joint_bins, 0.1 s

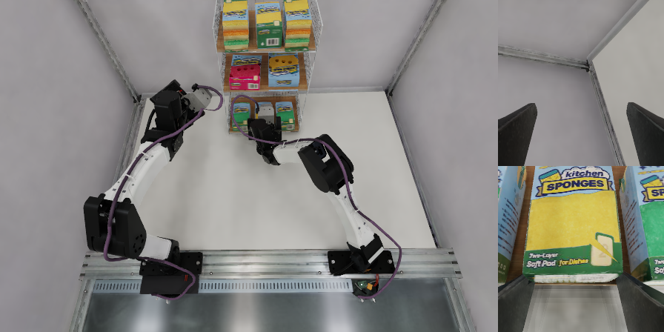R joints 37 136 86 27 35 11, 525 -15 37, 94 -1 -34, 0 -100 3, 78. L joints -12 81 66 -2 -15 54, 450 284 283, 95 8 -30, -22 -53 -82, 85. Camera -158 15 939, 49 3 -87, 0 -100 -4

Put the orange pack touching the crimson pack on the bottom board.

132 122 120 129 131 130 229 128 128 128 128 128 128 255
